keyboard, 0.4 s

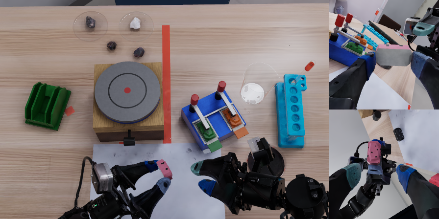R 63 749 157, -85 45 29, 34 87 -35, 47. L -4 764 169, 83 -18 52, 38 -51 -78, 44. Camera 901, 0 93 36, 100 0 0

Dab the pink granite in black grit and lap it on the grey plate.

R> a3 f1 k2 j2 x1 L> d6 f1 i2 e1 l2 x44
